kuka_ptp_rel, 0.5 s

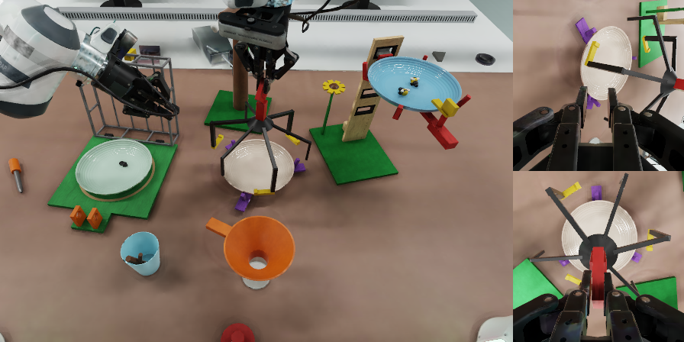R joints 15 25 39 -83 -15 103 -99, 462 -35 310, -2 2 -100, 42 91 1, 11. L joints -20 1 -9 -133 -69 144 23, 479 177 221, 10 -68 -73, 5 -73 69, 20. Camera -134 6 728, 65 -4 -76, -2 -100 3

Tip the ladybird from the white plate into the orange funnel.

R: PTP_REL {A1 0.05, A2 0.31, A3 -0.40, A4 -1.61, A5 -0.20, A6 1.78, A7 0.25}
R: GRIP(0.0)
L: PTP_REL {A1 -0.01, A2 0.23, A3 -0.01, A4 0.13, A5 -0.01, A6 0.07, A7 0.02}
L: GRIP(19.6)
